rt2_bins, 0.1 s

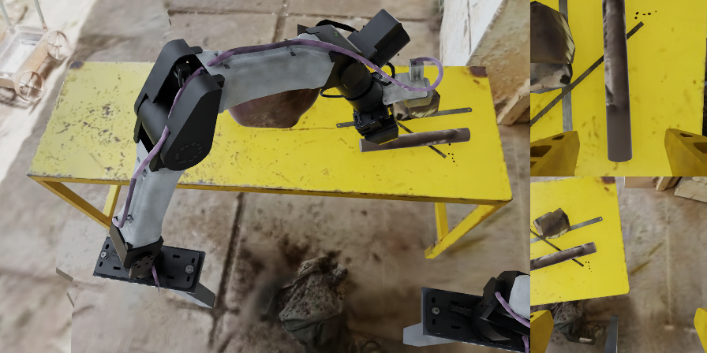R 278 -359 318, 46 -1 -89, -3 -100 0, 94. L 326 -112 110, 11 -52 -85, -98 -21 0, 56. Camera -114 -9 728, 42 16 -89, 18 -98 -9

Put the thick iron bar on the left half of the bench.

0 128 128 128 128 128 128 0 128 126 125 130 129 128 107
